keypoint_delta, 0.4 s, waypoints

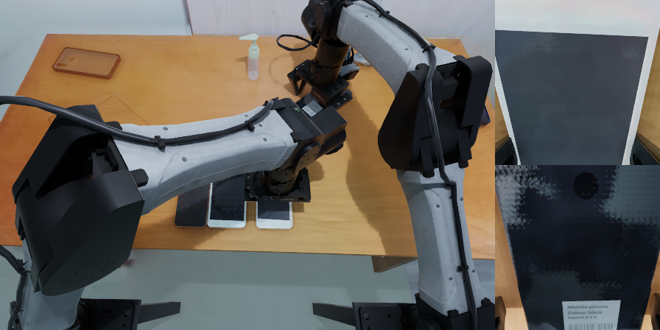R 163 540 427, -1 100 0, 64 0 -77, 96. L 56 538 187, 1 100 0, 100 -1 -2, 74. Camera 554, 0 90 43, 100 0 0

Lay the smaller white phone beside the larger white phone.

R501505499504502494499498501 L499501499486501499511499499
